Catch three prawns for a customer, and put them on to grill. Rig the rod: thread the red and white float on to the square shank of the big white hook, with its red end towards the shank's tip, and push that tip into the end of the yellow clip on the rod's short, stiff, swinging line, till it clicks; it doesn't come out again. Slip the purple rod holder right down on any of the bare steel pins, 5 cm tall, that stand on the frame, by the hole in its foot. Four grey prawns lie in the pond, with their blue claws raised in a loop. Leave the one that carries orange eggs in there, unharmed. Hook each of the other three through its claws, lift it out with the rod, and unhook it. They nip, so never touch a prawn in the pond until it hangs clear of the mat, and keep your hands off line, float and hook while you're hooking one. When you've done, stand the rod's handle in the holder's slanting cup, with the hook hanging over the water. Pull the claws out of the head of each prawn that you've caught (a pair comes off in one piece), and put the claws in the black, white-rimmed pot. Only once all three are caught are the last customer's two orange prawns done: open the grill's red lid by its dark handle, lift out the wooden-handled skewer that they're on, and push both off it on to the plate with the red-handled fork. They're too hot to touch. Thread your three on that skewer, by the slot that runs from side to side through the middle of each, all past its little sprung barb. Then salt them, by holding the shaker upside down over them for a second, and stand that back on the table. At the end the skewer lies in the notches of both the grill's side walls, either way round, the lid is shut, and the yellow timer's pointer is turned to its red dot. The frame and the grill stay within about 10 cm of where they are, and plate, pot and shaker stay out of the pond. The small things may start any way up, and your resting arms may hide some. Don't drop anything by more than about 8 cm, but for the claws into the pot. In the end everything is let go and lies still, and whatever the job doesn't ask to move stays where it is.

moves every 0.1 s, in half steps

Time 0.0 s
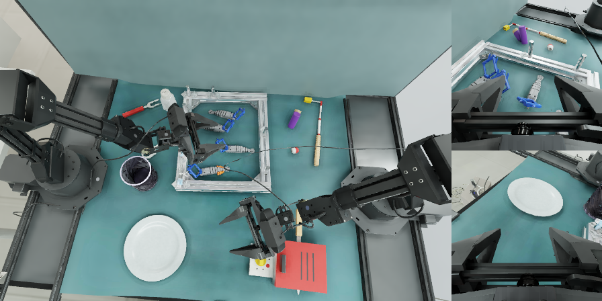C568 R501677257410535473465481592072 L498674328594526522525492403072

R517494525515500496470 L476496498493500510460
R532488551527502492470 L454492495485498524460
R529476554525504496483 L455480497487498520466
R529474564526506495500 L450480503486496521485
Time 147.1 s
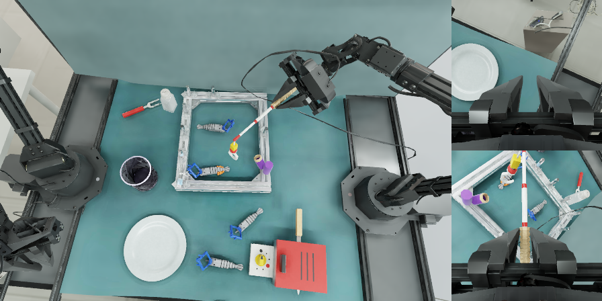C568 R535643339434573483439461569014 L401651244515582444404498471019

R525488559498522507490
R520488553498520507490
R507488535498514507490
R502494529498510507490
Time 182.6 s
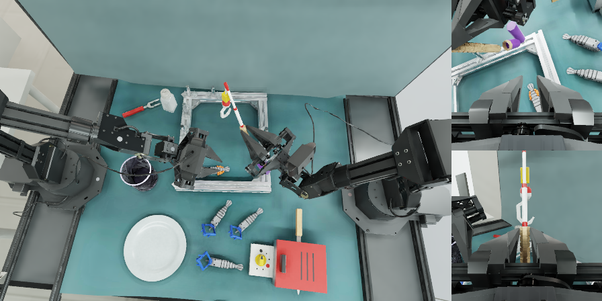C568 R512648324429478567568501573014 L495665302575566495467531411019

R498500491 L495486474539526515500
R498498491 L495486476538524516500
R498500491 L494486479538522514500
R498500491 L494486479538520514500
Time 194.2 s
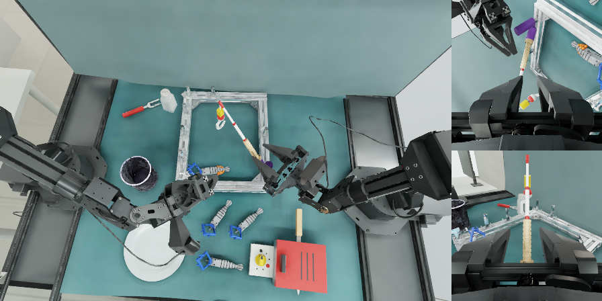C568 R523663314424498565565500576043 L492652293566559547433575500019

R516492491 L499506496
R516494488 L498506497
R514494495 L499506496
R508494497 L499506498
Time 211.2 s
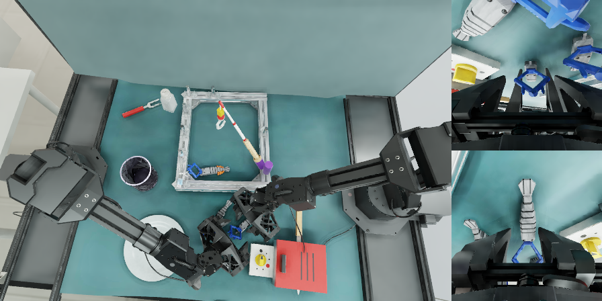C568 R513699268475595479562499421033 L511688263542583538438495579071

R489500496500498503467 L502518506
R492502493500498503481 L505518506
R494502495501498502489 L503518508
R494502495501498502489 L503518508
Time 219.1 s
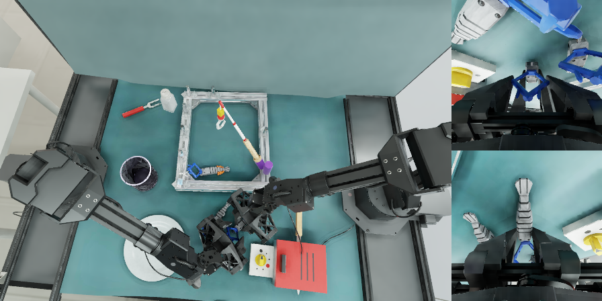C568 R510698267473594479562500422019 L510689264540583539437493578046

R507504502 L482452476
R510508500 L486456478
R511508501 L489460479
R516510501 L493462480
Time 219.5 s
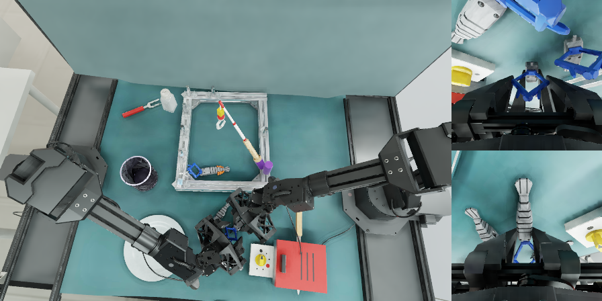C568 R509697267471593479562501421019 L509688264539583540437492577046

R516512501 L493464480
R516510501 L491464479
R516510501 L491464479
R517516502501498494490 L495468481
R518518504501498494490 L495470481
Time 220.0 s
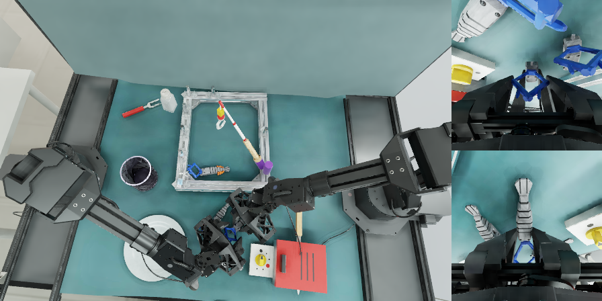C568 R509696266470593478562501421019 L508687264539583540437493577046

R518518504502498493490 L495470481
R521518504502498493490 L497472482
R521520504502498493490 L498472481
R521518504501498492490 L498472484
R521518504502498493490 L496472485
R520518503502498493490 L498472481
R521518504501498492490 L497472482
R521520504501498492490 L498472484
R519518505502498493490 L498472481
R521518504501498492490 L496476485
R521520504501498492490 L495480486
R519518505502498493490 L493484490
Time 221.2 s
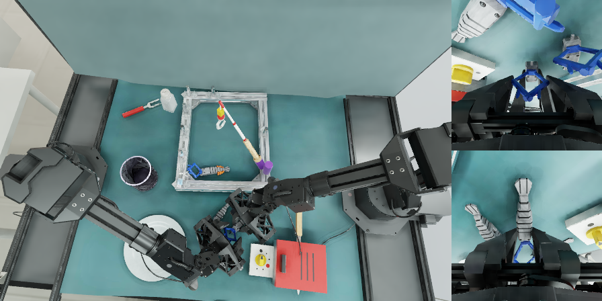C568 R508696266470593478562502421019 L508687264539583539437493578046

R521518504501498492490 L492486493
R521520504501498492490 L491482489
R520518503502496493490 L491476484
R521518504502496493490 L487476487
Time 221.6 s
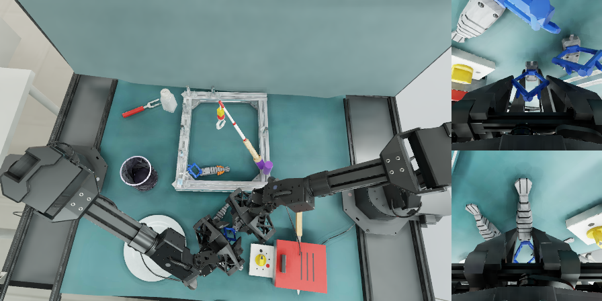C568 R508696266470593478561502421019 L508687264540583539438493578046

R521518504501496492490 L487476490
R523520500501496492490 L489476489
R524520502501496492490 L492476483
R524520502501496492490 L492478483
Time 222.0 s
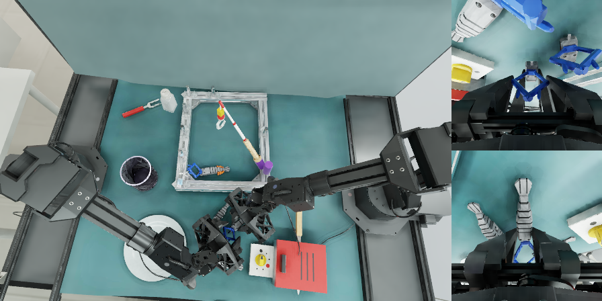C568 R508695267469593478561502421019 L507687264540583539438493578046

R526522501503496490490 L492476483
R527522502503496490490 L493478485
R528524501503496490490 L493478485
R527522502503496490490 L492478483
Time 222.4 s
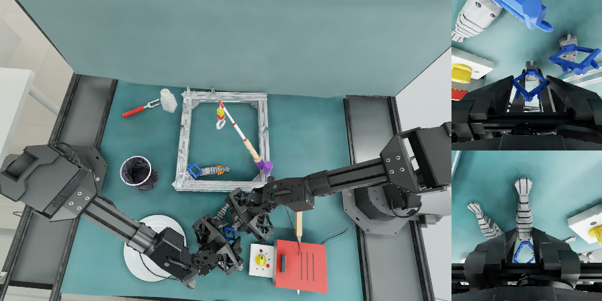C568 R508695267469593478561502421019 L507687264540583539438493578046

R525522503503496490490 L494478482
R527522502503496490490 L492480483
R525522503501498492490 L492478483
R524522502501496492490 L492480483
R527522502503496490490 L492478483
R526522501503496490490 L492480483
R528522501501496489490 L493478485
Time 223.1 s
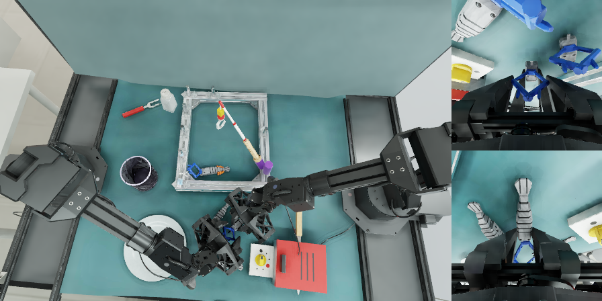C568 R507695267469593478561502421019 L507687264540583539438493578046

R527522502501496489490 L493478485
R526522501503496490490 L493480485
R526522501503496490490 L492480483
R525520503501496492490 L493480485
R527524502503496490490 L493480485
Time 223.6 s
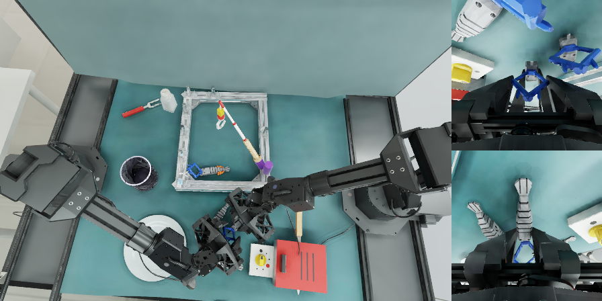C568 R507695267469593478561502421019 L507686264540583539438493578046

R527524502503496490490 L492480483
R527522502503496490490 L493482485
R525522503503496490490 L493480485
R525524503503496490490 L494480482
R525522503501496492490 L493478485
R527522502503496490490 L493480485
R526522501503496490490 L494478482
R527522502503496490490 L493480485
R527524502503496490490 L491484489
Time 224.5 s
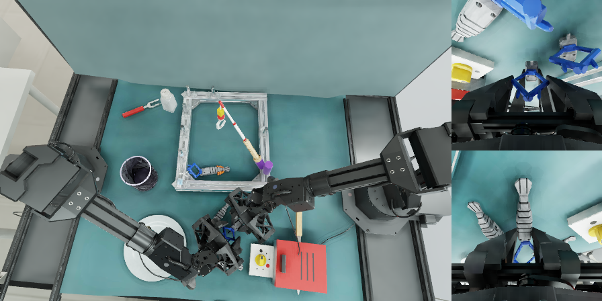C568 R507695267469593479561502421019 L507686264540583539438493578046

R527524502503496490490 L492486493
R527522502503496490490 L490480487
R527522502503496490490 L489476483
R528524504503496490490 L487474487
R527524502503496490490 L484476492
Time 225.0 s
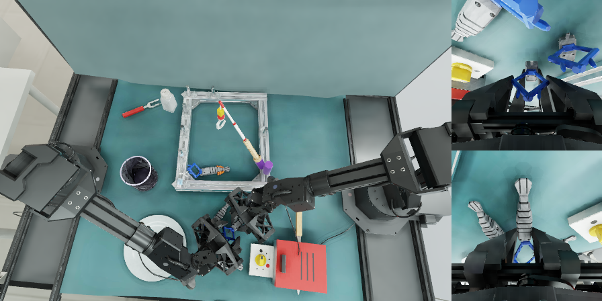C568 R507695267468592479561503420019 L507686265540583539438493578046

R527524502501496489490 L485478487
R530524503501496489490 L489478486
R533526500501494489490 L492478483
R533528500501494489490 L491480484
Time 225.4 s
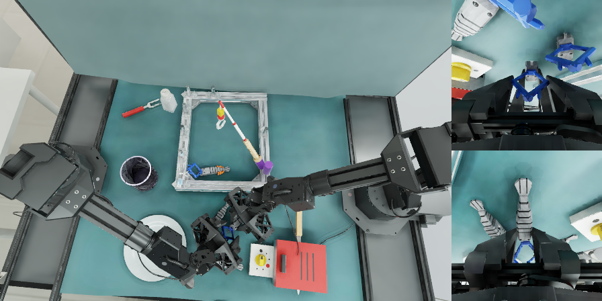C568 R507694267468592479560503420019 L506686265540583539438493578046

R531526501501496489490 L492478483
R533526500501496489490 L491478484
R531526501501494489490 L492480483
R531526501501494489490 L492480483
R531526501501496489490 L492480483
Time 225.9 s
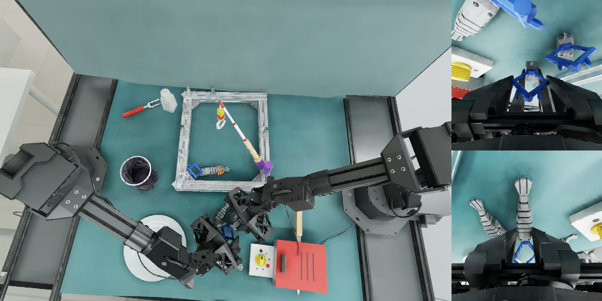C568 R507694267467592478560503420019 L506686265540583539438493578046

R534526499503494488490 L493480485
R531528501503496488490 L492480486
R531526501503496488490 L493480485
R533528500501496489490 L492480483
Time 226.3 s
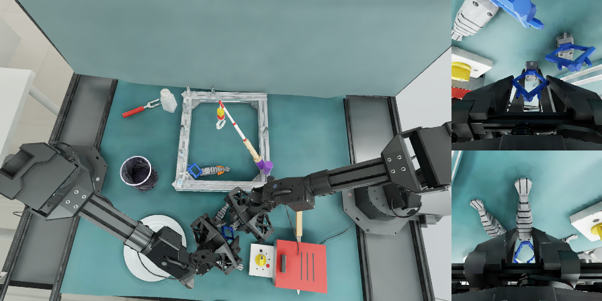C568 R507694267467592479560503420019 L506686265540583539438493578046

R533528500501494489490 L493480485
R533526500501494489490 L493480485
R532528503503496488490 L491480484
R531528501501496489490 L493480485
R531526501501494489490 L492480486
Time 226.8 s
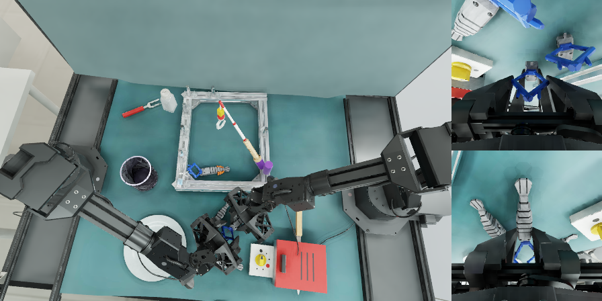C568 R507694267467592479560503420019 L506686265540583539438493578046

R533528500503494488490 L493482485
R531526501503496488490 L493480485
R531526501501494489490 L493480485
R533528500501494489490 L492480486
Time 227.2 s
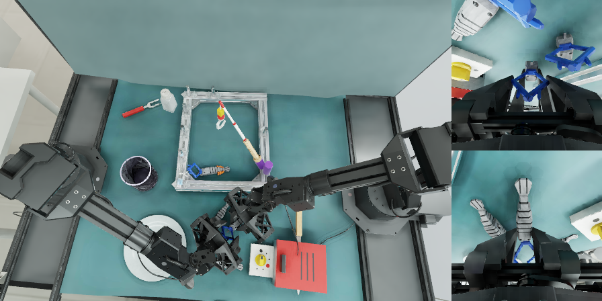C568 R507694267467592479560503420019 L506686265540583539438493578046

R533528500501494489490 L493480485
R533526500503496488490 L492480483
R531526501503496488490 L493482485
R531526501501494489490 L491484489
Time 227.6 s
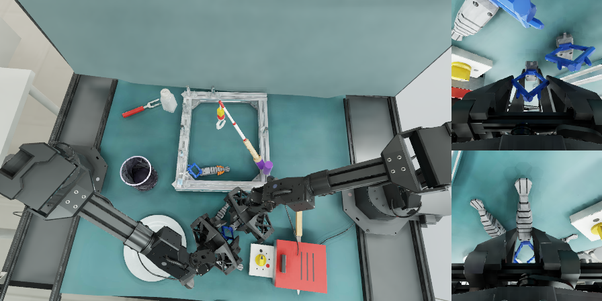C568 R507694267467592479560503420019 L506686265540583539438493578046

R531528501501494489490 L491486492
R531528501501496489490 L490482487
R533526500501496489490 L491476484
R534528502503494488490 L486476488
R533526500503494488490 L482478493
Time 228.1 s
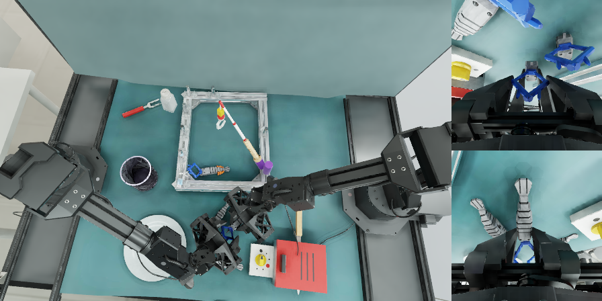C568 R506694267467592479560503420019 L506685265540583539438493578046

R533528500503494488490 L486476491
R534530499502494486490 L491476484
R536532498502494486490 L491480484
R538532496502494486490 L491478484
R535530496503494488490 L491478484
R537532499502494486490 L491478484
R536530498502494486490 L491480484
R536530498502494486490 L491478484
R538532496502494486490 L489480483
R538532496502494486490 L491478484
R536532498502494486490 L491480484
R538532496502494486490 L491478484
R537532499502494486490 L491478484
R538532496502494486490 L491478484
R536532498502494486490 L491480484
R537532499502494486490 L491480484
R537532499502494486490 L491480484
R536532498502494486490 L492478483
R536530498502494486490 L491480484
R538532496502494486490 L492478483
R538532496502494486490 L491480484
R536530498502494486490 L491478484
R536530498502494486490 L491480484
R537532499502494486490 L491478484
R538532496502494486490 L491478484
R538530496502494486490 L492478483
R537532499502494486490 L491480484
R538532496502494486490 L491480484
R538532496502494486490 L491478484
R536530498502494486490 L491478484
R539532498502494486490 L491480484
R538532496502494486490 L492478483
R536532498502494486490 L491478484
R536532498502494486490 L491482489
R536530498502494486490 L492488493
R538532496502494486490 L491480489
R538532496502494486490 L491474482
R537532499502494486490 L486476488
R536530498502494486490 L482476493
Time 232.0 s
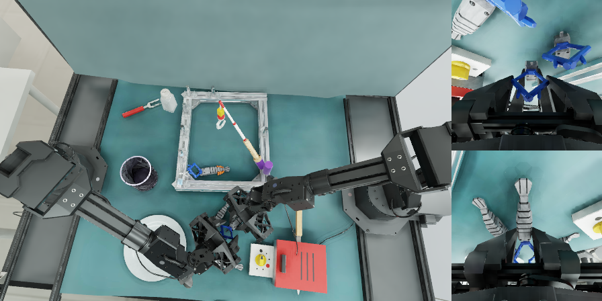C568 R506694267466592479560503420019 L505685265541583539438493578046

R536530498502494486490 L482476493
R540532497502492486490 L486476488
R542534496502492486490 L491478484
R542534496502492486490 L491478484
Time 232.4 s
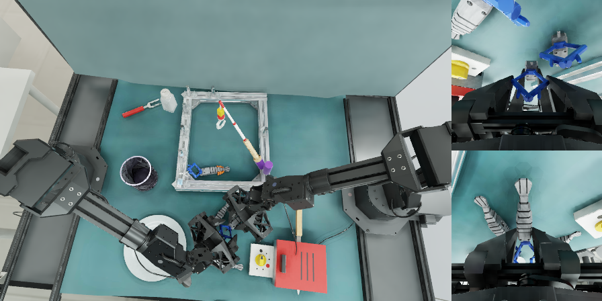C568 R505693268466592479559503420019 L505684266541583539438494578046

R542536496503492485490 L491478484
R542534496503494485490 L492480486
R542536496503492485490 L489482486
R544534494502492486490 L491478484
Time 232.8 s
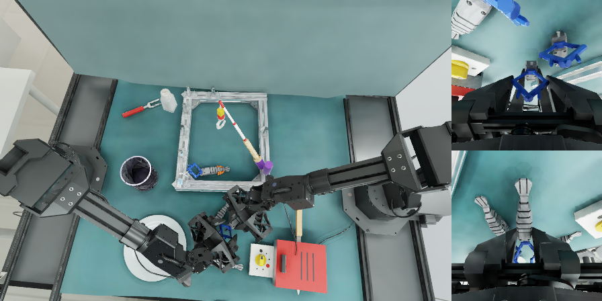C568 R505693268466592479559503419019 L505684266541583539438493578046

R544534494502492486490 L491478484
R541534494502492486490 L491480484
R542534496503492485490 L491478484
R542536496503492485490 L493478485
R542536496503492485490 L491480484
R544536494503492485490 L491478484
R542536493503492485490 L491480484
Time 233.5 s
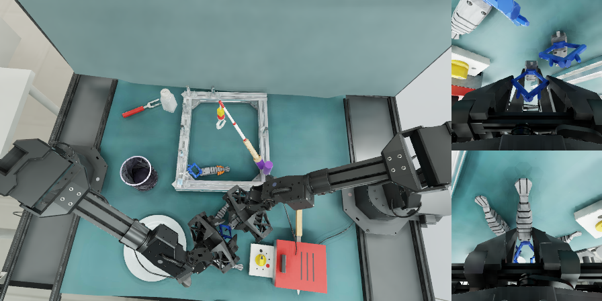C568 R505693268466592479559504420019 L505684266540583539438493578046

R544536494503492485490 L492480486
R542534493502492486490 L491478484
R542536496503492485490 L491478484
R542536496503492485490 L492480483
R542536496503492485490 L492480483
R544536494502492483490 L492478483
R544536494502492483490 L492480483
R542534493502492486490 L492480486
R544536494503492485490 L492480483
R542536496503492485490 L492478483
R544536494503492485490 L491478484
R544534494502492486490 L492478483
R544534494502492486490 L492478483
R542536496503492485490 L492480483
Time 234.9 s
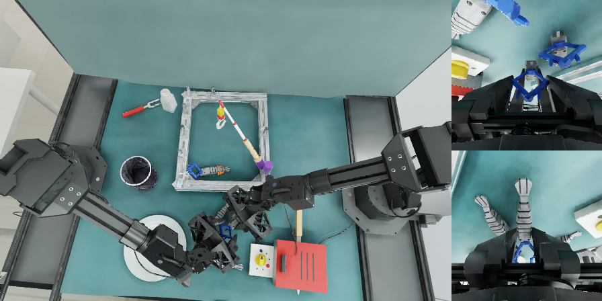C568 R505693268466591479559504419019 L505684266540583539438493578046

R542534496503492485490 L492480486
R544536494503492485490 L492480486
R544536494502492483490 L492480483
R544536494502492483490 L492482486
R544536494503492485490 L492480483
R525512496496496488490 L492474493493506498490
R509486498489502489490 L494468502489514496490
R506486498490500490490 L495470504491512494490
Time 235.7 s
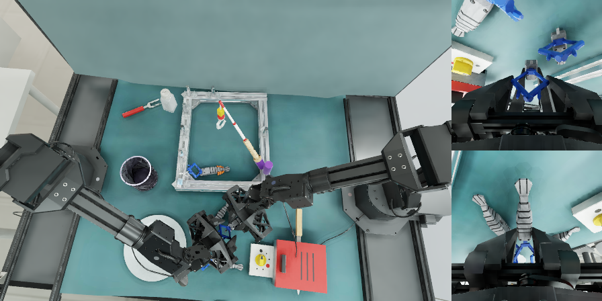C568 R506693267469592476558498419019 L504681265544583534442497581046

R505474496484502489490 L494464505487508493490
R482444496478506494490 L492472509481506492490
R477432500475508497490 L491468512478506491490
R480432503475508497490 L495464516477504490490
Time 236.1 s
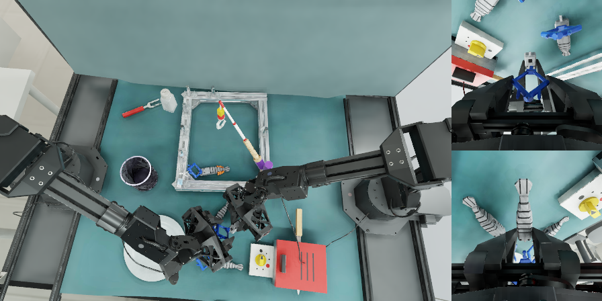C568 R507688266477591465554482418019 L503673265550583522446511584046

R480432500476506498490 L494466515476504491490
R482428499476506498490 L493468513476504491490
R483432501476506498490 L493472513476504491490
R483434501476506498490 L494476512477504493490
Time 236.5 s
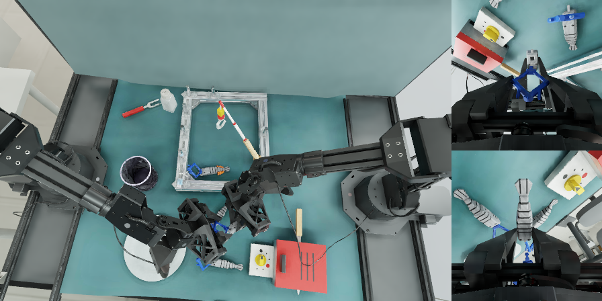C568 R506681265481586452549466420019 L502665265557582508451527583046

R486448501477506500490 L497492512475504494490
R487464500476506498490 L499506511475504494490
R490478500486506501490 L497510512482500496490
R494488502492502503490 L493504508492498499490
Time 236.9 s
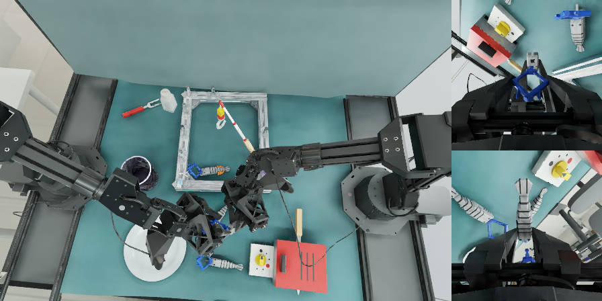C568 R506677264482580443545455423019 L501663266561579496454539580046

R492490503 L493506508
R498496504 L495506506
R501500504 L492508506
R502500506 L492508506
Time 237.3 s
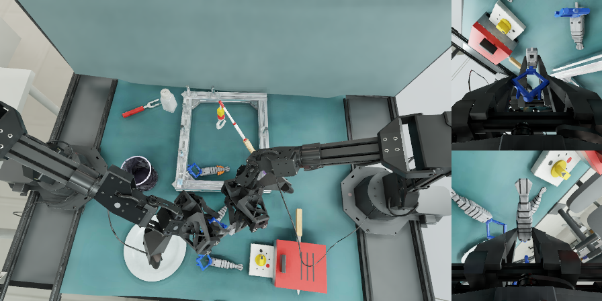C568 R506677264482580442546455423019 L500661267561579496454540580046

R502500506 L492506506
R504500505 L490504503
R501498504 L492510503
R496494505 L494514499
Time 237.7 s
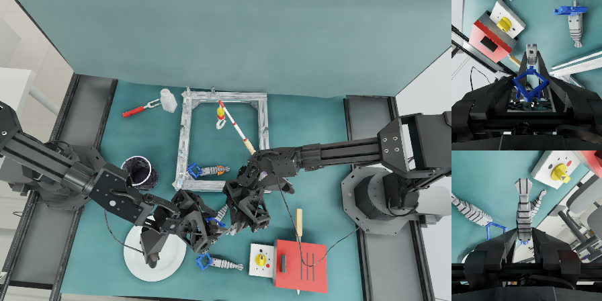C568 R507678263482580442546455423019 L499659268561579496454540579046

R496492505 L497518502
R496492505 L498516501
R496494505 L498518501
R496494505 L498518501
R496492505 L500518500
R496492505 L500518503
R496494505 L498518501
R496492505 L499518498
R496492505 L498518501
R496492505 L500518500
R496494505 L500518500
R496494505 L500518500
R496492505 L500518500
R496492505 L500518500
R496498505510498507490 L473518518497490512490
R496506505522494509490 L448518534495482519490
R497506502523494510490 L442514539494478522490
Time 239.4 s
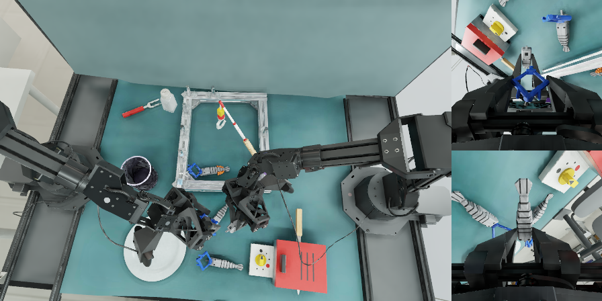C568 R507681265481583448547461421019 L493660270556583498448538576046

R500502493524490512490 L440514543494476522490
R496502495527490515490 L436516551493472523490
R496498495525490513490 L442514549494474522490
R496496495525490513490 L439516549493474523490
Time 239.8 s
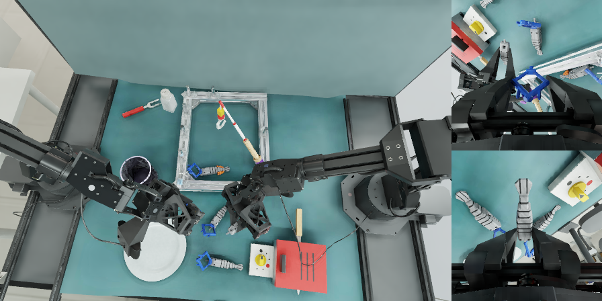C568 R507684264481589460553475419019 L482660277547588502434533567046

R496496498527490515490 L435516550491472524490
R496496498524490515490 L441516545493474523490
R496496498525490513490 L440516546493472523490
R496496495527488515490 L434518548492472526490
